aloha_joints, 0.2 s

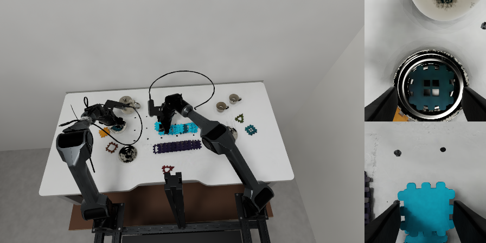R joints 38 146 -129 22 65 -65, 408 77 62, 0 40 -92, 100 6 3, 52. L joints 6 119 -77 -12 35 33, 450 315 44, 28 -10 -95, -33 -94 0, 66. Camera -161 -19 1024, 52 -1 -86, -7 -100 -2
[0.108, 2.069, -1.340, -0.217, 0.613, 0.581, 0.66, 0.664, 2.552, -2.248, 0.387, 1.134, -1.130, 0.52]

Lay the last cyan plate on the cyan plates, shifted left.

[0.105, 2.105, -1.322, -0.232, 0.565, 0.589, 0.67, 0.677, 2.618, -2.297, 0.378, 1.137, -1.103, 0.44]
